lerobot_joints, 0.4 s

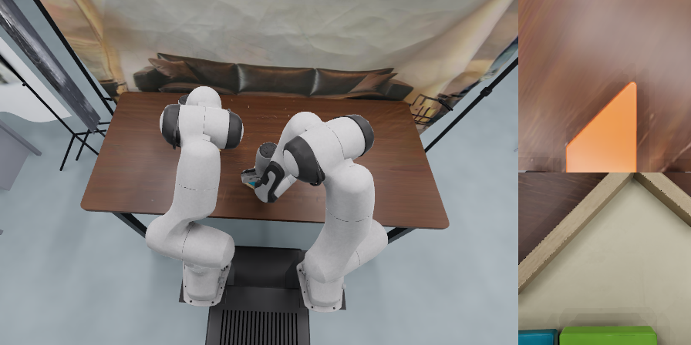R joints 30 24 -1 -148 -18 177 76, 374 15 28, 10 3 -99, 28 -96 0, 48. L joints -13 41 22 -116 -31 151 -44, 574 336 19, 0 0 -100, 86 52 0, 57. Camera -190 37 1125, 48 0 -88, 4 -100 2
{"right_j1.pos": 30.4, "right_j2.pos": 23.8, "right_j3.pos": -1.1, "right_j4.pos": -148.3, "right_j5.pos": -17.6, "right_j6.pos": 177.5, "right_j7.pos": 76.3, "right_grip.pos": 61, "left_j1.pos": -13.0, "left_j2.pos": 40.8, "left_j3.pos": 22.0, "left_j4.pos": -115.7, "left_j5.pos": -30.9, "left_j6.pos": 150.8, "left_j7.pos": -44.2, "left_grip.pos": 73}

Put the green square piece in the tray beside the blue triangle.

{"right_j1.pos": 30.4, "right_j2.pos": 23.8, "right_j3.pos": -1.1, "right_j4.pos": -148.3, "right_j5.pos": -17.6, "right_j6.pos": 177.5, "right_j7.pos": 76.3, "right_grip.pos": 57, "left_j1.pos": -13.1, "left_j2.pos": 40.5, "left_j3.pos": 22.2, "left_j4.pos": -116.3, "left_j5.pos": -30.8, "left_j6.pos": 151.0, "left_j7.pos": -44.2, "left_grip.pos": 72}
